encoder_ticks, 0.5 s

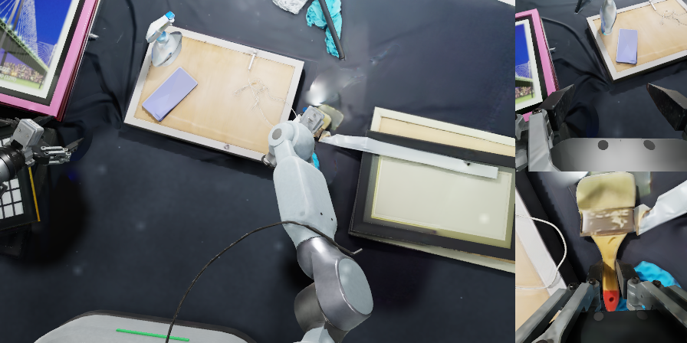R joints -28 70 -22 43 97 -26 44, 551 -286 15, 22 -14 -97, -51 -86 0, 18. L joints -10 -21 95 -101 -78 -5 -11, 469 267 226, 63 -33 -70, -47 -88 0, 89. Camera 290 -197 1246, 13 2 -99, 13 -99 0
1732,2842,1800,2533,3151,1747,2554,18,1938,1813,3134,896,1160,1991,1919,89

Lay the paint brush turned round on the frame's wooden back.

1719,2807,1820,2626,3182,1735,2623,0,1938,1813,3134,896,1160,1991,1919,89
